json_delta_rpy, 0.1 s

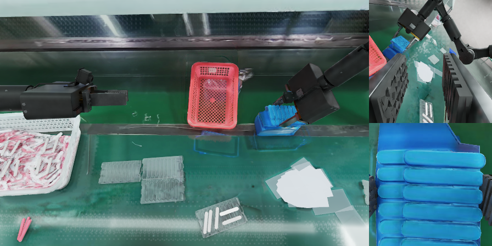R 600 -353 87, -1 44 -90, 100 4 1, 70. L 491 60 299, 12 -98 -14, -77 -19 61, 24. Camera 229 -85 619, 53 4 -84, 2 -100 -4

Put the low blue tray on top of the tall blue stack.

{"right": {"position": {"x": 0.5, "y": 1.0, "z": -5.7}, "grip": 0.36}}
